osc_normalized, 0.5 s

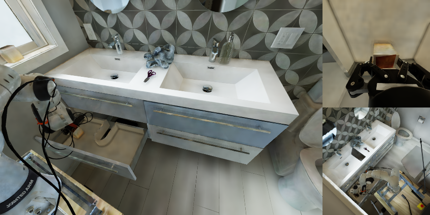R 337 500 -439, -1 17 -98, -100 -9 0, 84. Camera 122 -491 451, 61 35 -71, 45 -89 -5

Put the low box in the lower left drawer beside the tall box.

[-0.041, 0.074, 0.607, 0.000, 0.000, 0.000, -0.87]
